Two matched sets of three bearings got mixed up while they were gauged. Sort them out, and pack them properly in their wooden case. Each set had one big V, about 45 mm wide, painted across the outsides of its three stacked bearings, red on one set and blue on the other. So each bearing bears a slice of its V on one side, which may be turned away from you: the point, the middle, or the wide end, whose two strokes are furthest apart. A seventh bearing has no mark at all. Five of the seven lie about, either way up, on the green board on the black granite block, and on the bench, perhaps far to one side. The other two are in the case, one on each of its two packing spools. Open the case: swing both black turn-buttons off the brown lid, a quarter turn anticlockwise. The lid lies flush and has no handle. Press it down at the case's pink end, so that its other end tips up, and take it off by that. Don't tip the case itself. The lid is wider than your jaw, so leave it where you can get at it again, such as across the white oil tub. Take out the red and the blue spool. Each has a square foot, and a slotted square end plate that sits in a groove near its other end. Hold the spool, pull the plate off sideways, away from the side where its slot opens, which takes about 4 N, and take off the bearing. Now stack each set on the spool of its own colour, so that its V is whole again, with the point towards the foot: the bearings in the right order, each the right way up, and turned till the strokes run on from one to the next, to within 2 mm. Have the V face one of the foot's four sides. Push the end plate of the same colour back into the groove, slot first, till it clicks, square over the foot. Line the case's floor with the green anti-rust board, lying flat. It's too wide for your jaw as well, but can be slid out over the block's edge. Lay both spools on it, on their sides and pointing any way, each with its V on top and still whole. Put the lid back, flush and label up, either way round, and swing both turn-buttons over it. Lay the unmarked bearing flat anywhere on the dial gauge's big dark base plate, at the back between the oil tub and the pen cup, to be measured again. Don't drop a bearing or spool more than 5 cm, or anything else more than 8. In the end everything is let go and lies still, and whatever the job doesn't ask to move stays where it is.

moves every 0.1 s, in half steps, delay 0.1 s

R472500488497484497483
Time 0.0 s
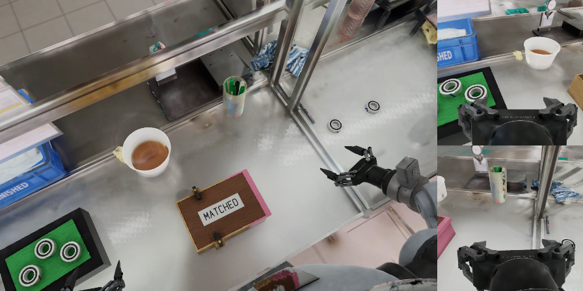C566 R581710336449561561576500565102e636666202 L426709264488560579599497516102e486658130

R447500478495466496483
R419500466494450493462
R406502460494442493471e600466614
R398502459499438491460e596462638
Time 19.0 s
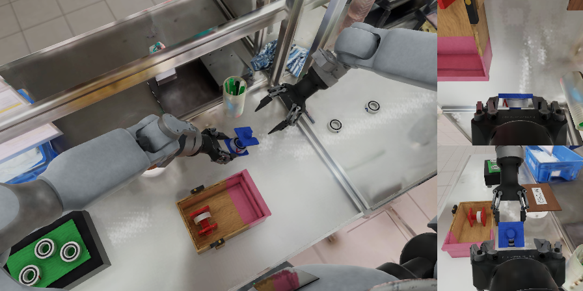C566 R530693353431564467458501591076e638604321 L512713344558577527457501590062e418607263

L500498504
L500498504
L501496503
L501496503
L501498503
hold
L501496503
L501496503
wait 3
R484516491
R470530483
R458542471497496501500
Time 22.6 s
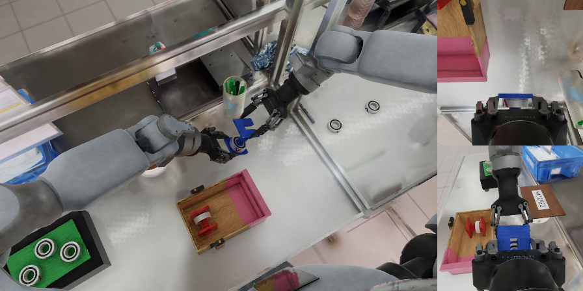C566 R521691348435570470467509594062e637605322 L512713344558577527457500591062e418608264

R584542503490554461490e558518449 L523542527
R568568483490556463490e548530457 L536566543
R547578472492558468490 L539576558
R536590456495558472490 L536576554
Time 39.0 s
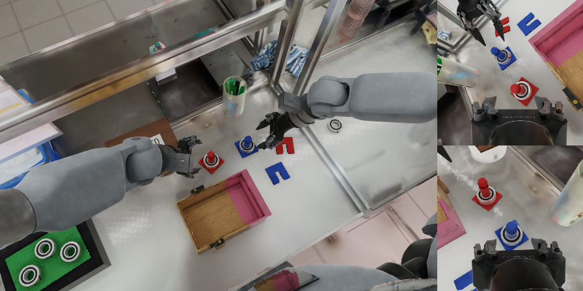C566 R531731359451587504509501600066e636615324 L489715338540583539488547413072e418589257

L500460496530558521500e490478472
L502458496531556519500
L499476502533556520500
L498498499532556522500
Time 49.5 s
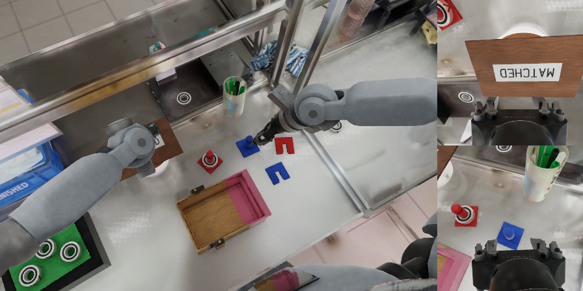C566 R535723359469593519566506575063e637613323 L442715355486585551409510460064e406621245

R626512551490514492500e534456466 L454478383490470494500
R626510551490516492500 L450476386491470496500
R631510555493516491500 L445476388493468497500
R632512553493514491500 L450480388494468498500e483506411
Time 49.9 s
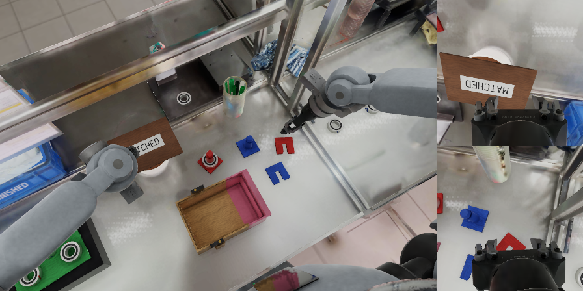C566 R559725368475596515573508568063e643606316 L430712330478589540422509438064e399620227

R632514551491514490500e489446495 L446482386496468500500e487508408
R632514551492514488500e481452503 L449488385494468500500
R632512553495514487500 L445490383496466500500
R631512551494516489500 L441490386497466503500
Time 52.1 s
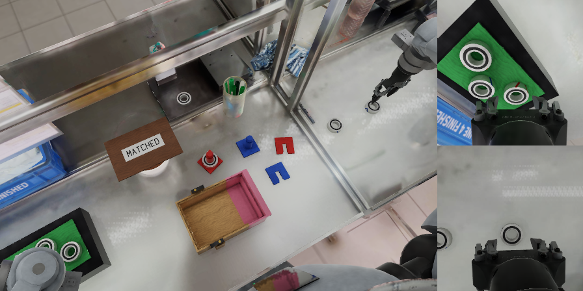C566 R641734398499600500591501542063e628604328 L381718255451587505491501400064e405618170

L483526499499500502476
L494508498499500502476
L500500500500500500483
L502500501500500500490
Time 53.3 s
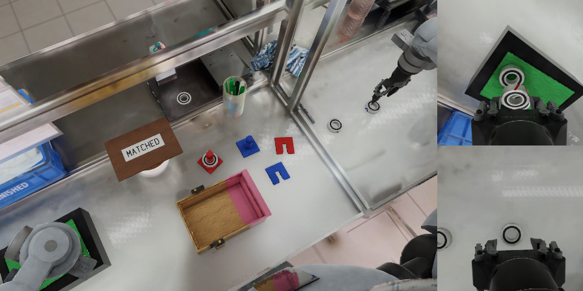C566 R641734398499600500591501542063e628604328 L399712273462592513459496409052e401619182

L600494588499544493490e485526572
L599494589500544494490e488532575
L601502584500544494490
L597502584502544494490
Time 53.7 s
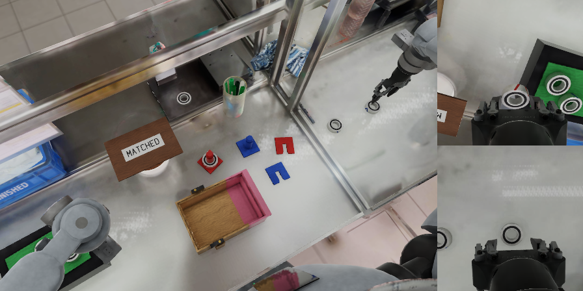C566 R641734398499600500591501542063e628604328 L420711291473594522432498427052e398623197

L595504583504544495490
L594504585503544497490
L595506583505544498490
L594508585507542499490
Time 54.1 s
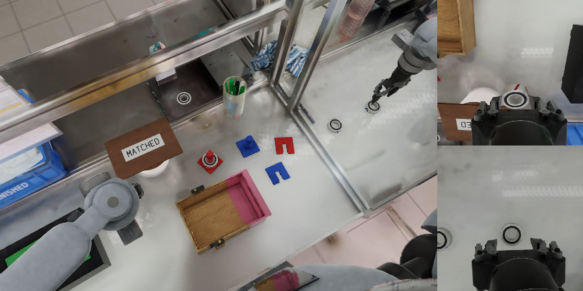C566 R641734398499600500591501542063e628604328 L441712308485594531412502453052e398627215

L594512581506542500490
L596516582508542501490e522538577
L594518581510542502490e526542572
L596518582511542500490
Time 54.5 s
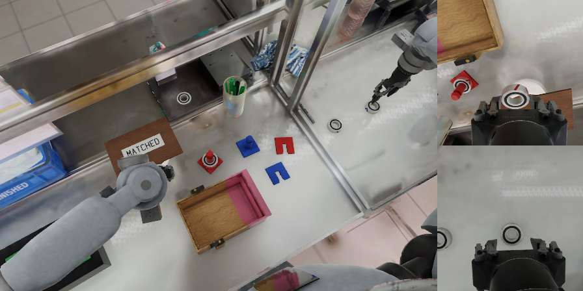C566 R641734398499600500591501542063e628604328 L461715326496592540401503484052e402632231

L591520582513540501490
L587526578512538503490
L569530557509530504490
L549524544507522503490
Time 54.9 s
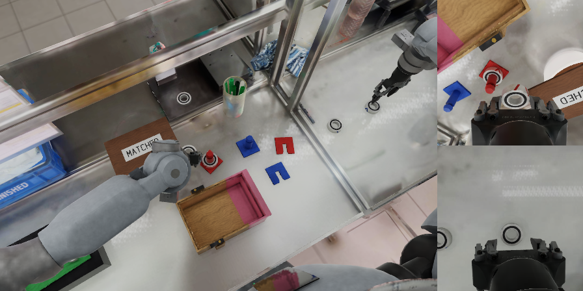C566 R641734398499600500591501542063e628604328 L480719342508588548401502514052e408637245

L521516522504510502490e513488527
L506506507e503482514
L497498503
L501496503
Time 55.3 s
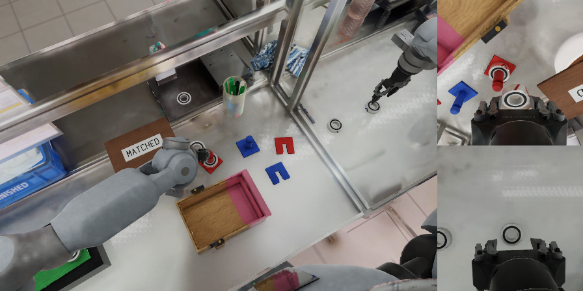C566 R641734398499600500591501542063e628604328 L485722346510587549402500521052e410637250

L501496503
L501496503
L501498503
L501498503
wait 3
L522504499
L543510496
L551514491
L545516491e521494533
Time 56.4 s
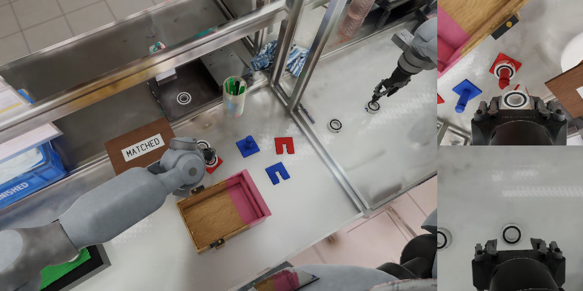C566 R641734398500600500591501542064e628604328 L490722346510586550402500520052e412637253

L526510494e512486523
L505502498
L496510500
L497522501
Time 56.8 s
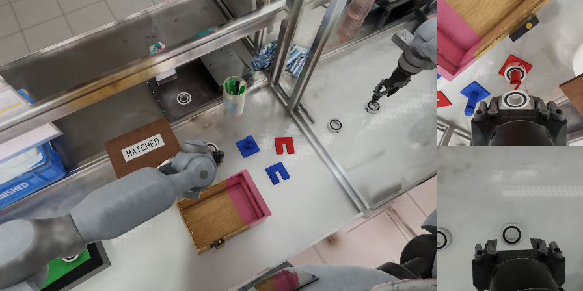C566 R641734398500600500591501542064e628604328 L494724345511586549402500521052e415637257

L498532499
L502536496
L499546497
L499556497e510514508
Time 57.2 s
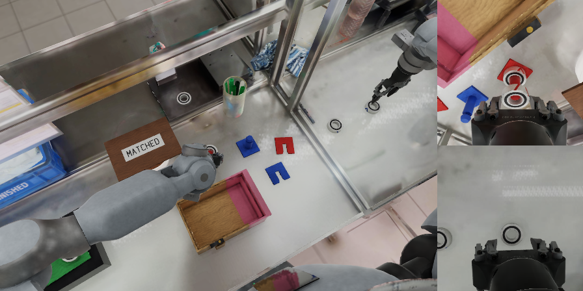C566 R641734398500600500591501542064e628604328 L494730346511586550402500521052e416639257

L499552497e510512508
L498542499
L498522499
L499510497
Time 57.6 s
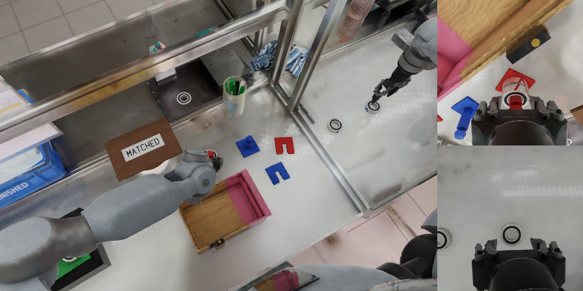C566 R641734398500600500591501542064e628604328 L494739346511586549402500521052e417642258

hold
hold
R498530499 L500500500500500500514
R494558500 L501500498500500500514
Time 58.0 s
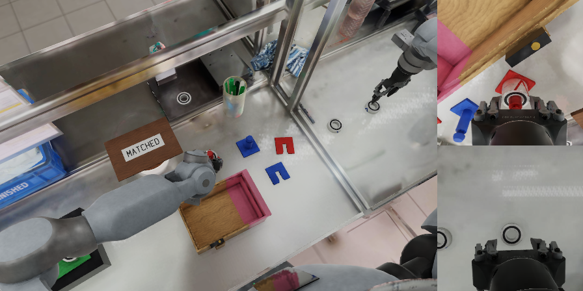C566 R641735398499600500591501542064e628605328 L494739346511586549402500521052e417642258

R495564496 L501500498500500500511
R500554500
R501528503501500498477e474518515 L502466496
R502510501501500498477e475500513 L500432494
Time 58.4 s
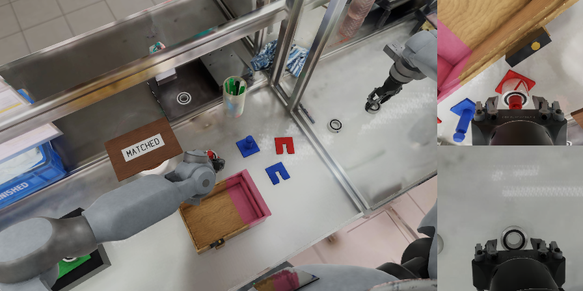C566 R641746397499600500591501542060e625612331 L494739345510587549402500521064e417641257

R504500502501498498484 L500402494501492487500
R502498501500500500489 L501398483500484474500
R493466497501500503489 L499416476500474459500
R485434494500498504489 L503434471499466450500
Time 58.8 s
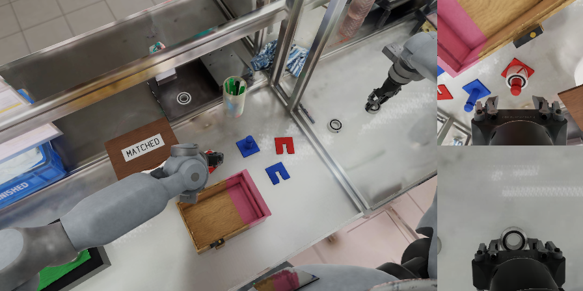C566 R641745397500600500591500542052e623611331 L494721343518585550402514511064e411636250

R439432474500492520490e529426471 L501450466495464446500
R397450450501484533490 L504448465493468445500
R379462436502482538490 L498446469490468446500
R377462435503482540490 L501448468488468445500e481514412
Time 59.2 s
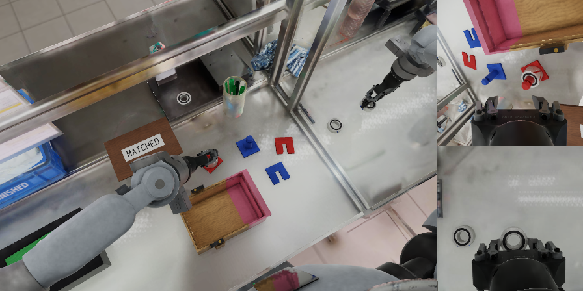C566 R627734392485599500586513549052e629599326 L494710336537576553415551485064e403637232

R377460437505482539490e565478445 L502448470487470444500e486514414
R379460436505484539490e570494443 L500448470483470443500
R369458440506484542490 L496446472482472445500
R373458442509484541490 L497448471480474444500
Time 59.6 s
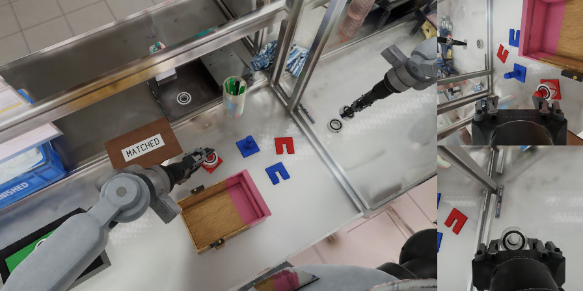C566 R603726379459591500573533560052e641595315 L494699330554563555449577461064e400638216

R373458440510484539490e559526447 L495450470478478445500
R377458437510484539490e560542445 L495450470477480447500
R373454442512486540490 L496460479481484457500
R373452442512486540490 L496472483487490469500
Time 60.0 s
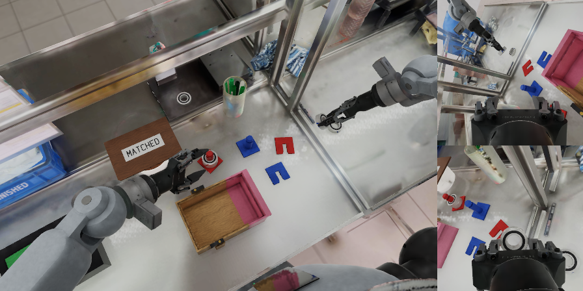C566 R579718367436577500555545570052e651600306 L494688324568548556490581443064e399635204

R376454439514486539490e533546468 L497486492494494484500
R379458436514488539490e525548476 L494498500
R377458435513490540490
R377458435514490539490
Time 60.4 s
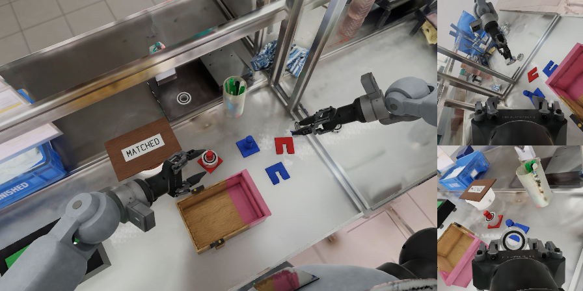C566 R554709356417556501535549580052e656607302 L494686322570543556500579439064e399635200

R381460432515490537490
R382460431513490536490e475524539
R382462431513490536490e465532546
R383460433515492537490
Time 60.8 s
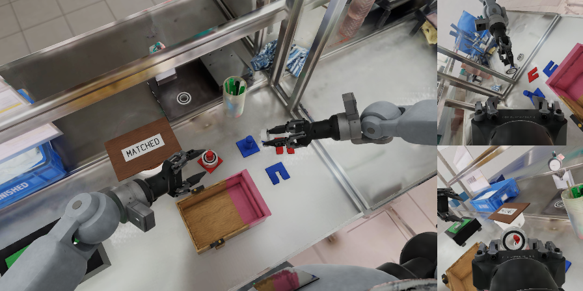C566 R530701345405532501517546587052e651611309 L494686322571543556500579439064e399634200

R383462431516494535490
R385464432516496535490
R407472442512496529490e462568534
R431480453509496521490e482572512
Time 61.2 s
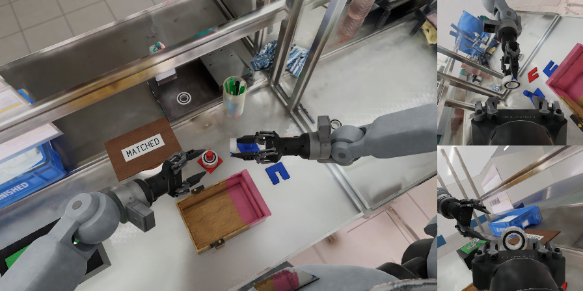C566 R507693333400508501503536593052e640617321 L494686322571543556500579439064e399634200

R468484484503502512490
R487492495
R497496501
R497496501
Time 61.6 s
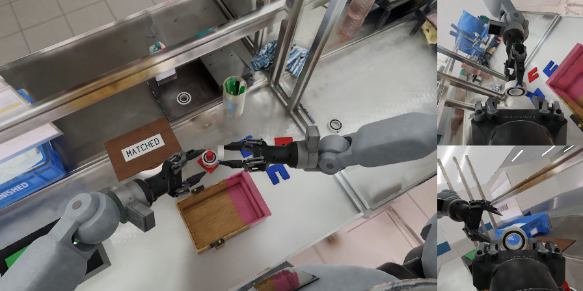C566 R501691329400501500500534594052e638625322 L494686322571543556500579439064e399635200

R497496501
R499494502
R499494502
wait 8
L522514516
L545528532
L551532532
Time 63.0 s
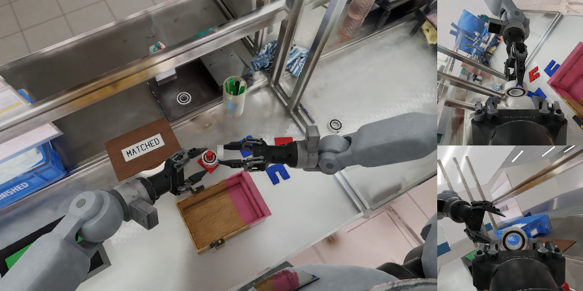C566 R500690329400500500500534594052e638625322 L497687325570543557500580439064e399636203

Re519522482 L540530530
Re523528477 L519520517500502500476
R503504499 L507510505498502499476
R502504496 L497506503498500499483
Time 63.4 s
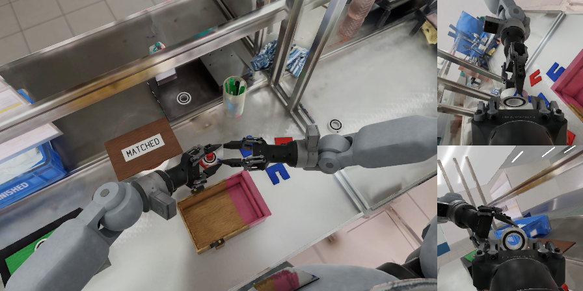C566 R500690329400500501501534594052e640628320 L504691329571542556500580439055e400642212

L497506501500500500490
R501500498500498500515 L497504501500500500490
R501500498500498500515 L497504501500498500490
R501502498500500500512e508512490 L497506501
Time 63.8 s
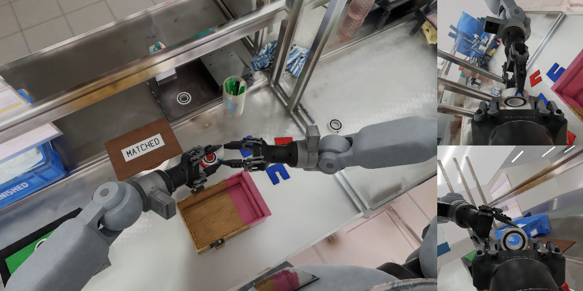C566 R501690329400500500500534594058e641628319 L504691329571542556501580439052e400642212

Re508512490 L500504500
R538506498 L487502499
R572506498 L474502500
R601528523510498482500 L476502501
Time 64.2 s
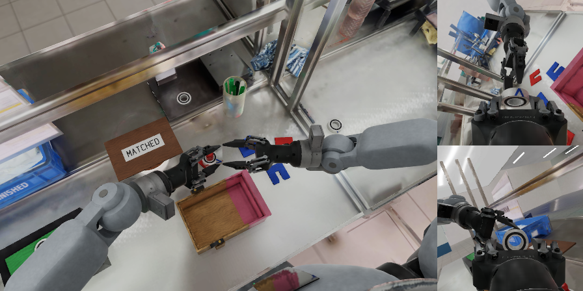C566 R505689329400499500500534594066e645628315 L502691329571542556501580439052e400642211

R612544543520496467500e572472417 L490500502
R615546568528496460500e565476419 L506508511512510514490e505516513
R611548571529494456500 L512518518523518527490
R609548570529490458500 L519526527532524537490
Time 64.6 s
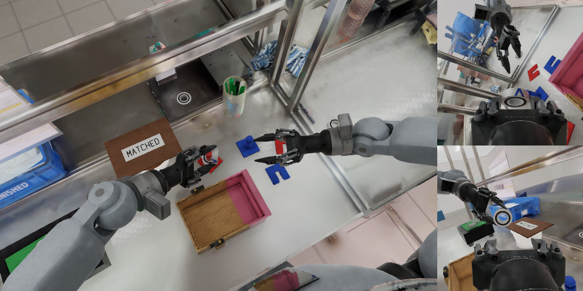C566 R527699336403524496501519598066e657623301 L501693330570544556492583444052e401642212

R609546572529486458500 L520532530538530544490
R611550573529484458500 L524530532538534544490
R608544574528482460500 L522534531536532543490
R611548571524480458500 L521534533537534542490e517524546
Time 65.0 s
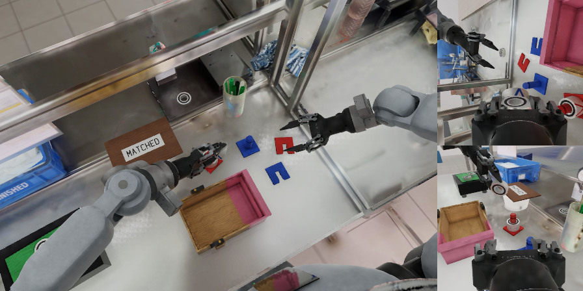C566 R549709348416553492490499600066e660620296 L505700336567551554455585474052e403646221

R609546572522478459500 L523536529536536543490e520526545
R607546571520476458500 L518534534536536543490
R608548569517474459500e481518531 L522532531535538541490
R608546569514470461500e474524537 L519536532532538542490
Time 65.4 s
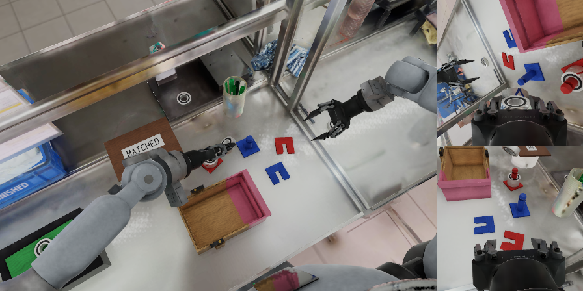C566 R572719361438578489470489595066e658620300 L509707342563558551428568513052e406649231

R607550567512470462500 L519538532532538542490
R605550564510470461500 L521536533532540542490
R604548561507470462500 L517538531532542542490
R582538552504476469500 L516536533530542541490
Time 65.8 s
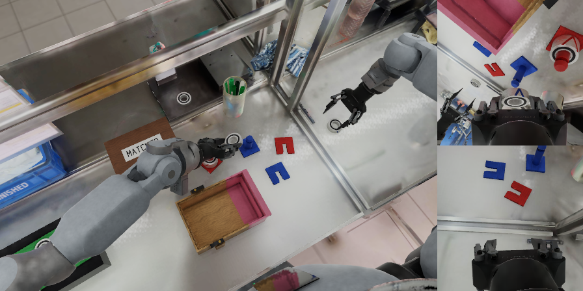C566 R594729374466593485445493583066e652624309 L514714349559565548421536550052e410648243

R564530538503482477500 L515536532529542540490
R535518519501490487500 L513528527524534532490
R513508505 L506522522518524525490e518464545
R504502500 L499514513508512512490e509474525
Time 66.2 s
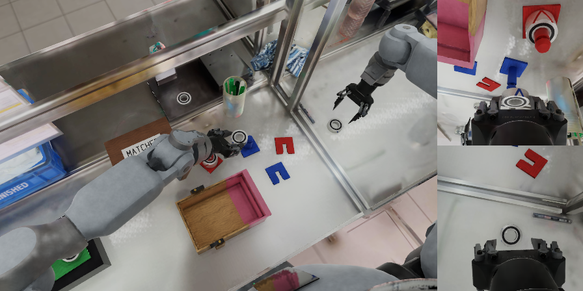C566 R605734380480597484436499577066e646625315 L517720354555570546433504574052e415643254

R504502500 L500504506
R504502500 L494504504
R504504500
R503504499
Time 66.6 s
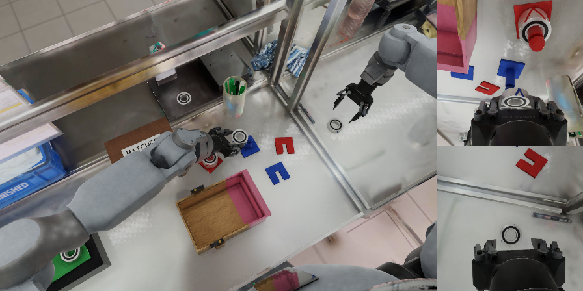C566 R605734380480597484436500577066e646625315 L518721355555571545436501577052e416640257

R503502499
R503502499
R503504499
R503504499
R503504497
R503504497
R505504498
R503502499
R503504499 L521506507
R503504497 L541512515
R503502497 L548516516
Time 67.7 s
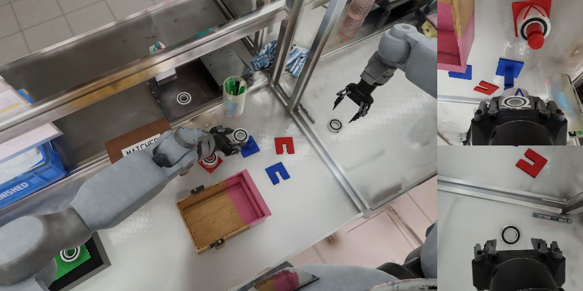C566 R605734380480597484436500576066e646625315 L520722356554571545436500577052e417641258

R505502498 L541516517
R504504500 L519510512
R504504500 L505504504
R505504498 L495514502
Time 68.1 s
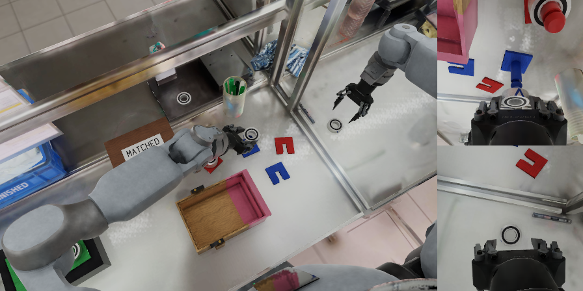C566 R605734380480597484436500576066e646625315 L527724359555571545436500577052e422644263

R503504497 L497526501
R503504497 L498540499
R503504499 L501548498
R503504499 L501560498
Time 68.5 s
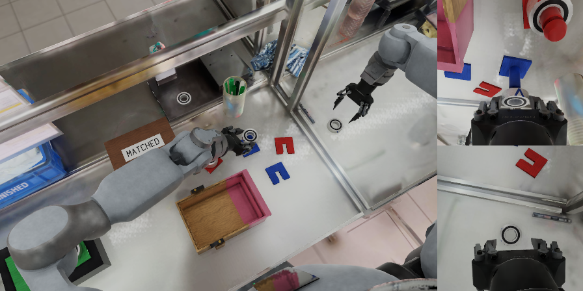C566 R605734380480597484436500577066e646625315 L527729359555570546436500577052e423646263

L501570498
L497564497
L496554498
L497530501
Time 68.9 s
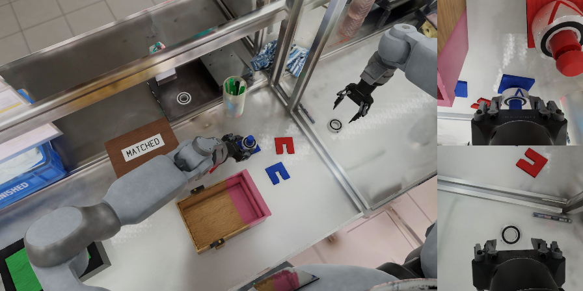C566 R605734380480597484436500576066e646625315 L527741359555570545436500577052e426651264

L498512499
hold
hold
hold
R497528492 L500500500500498500514
